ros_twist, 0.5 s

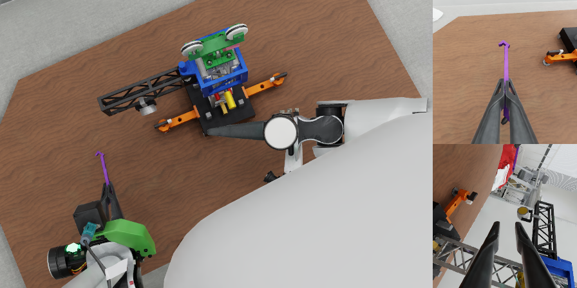R 268 -19 129, 44 87 -22, -14 31 94, 17. L 272 151 102, 86 -23 -46, -22 -97 6, 3. Camera 151 45 817, 15 -8 -99, -45 -89 0

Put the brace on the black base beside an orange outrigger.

right_twist: {linear: {x: -0.004, y: -0.007, z: -0.007}, angular: {x: 0.03, y: 0.07, z: 0.11}}
right_gripper: {position: 0.017}
left_twist: {linear: {x: -0.013, y: -0.046, z: 0.005}, angular: {x: -0.04, y: -0.01, z: -0.14}}
left_gripper: {position: 0.000}
